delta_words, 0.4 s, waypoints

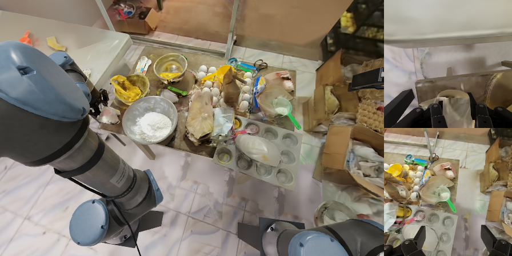R 406 345 266, 7 88 46, 99 0 -14, 87. L -458 709 455, 0 100 0, 38 0 93, 41. Camera 756, -4 89 45, 100 4 0

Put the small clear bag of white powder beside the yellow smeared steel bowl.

L right 1 down 10 near 1 tipaway 0 close 40
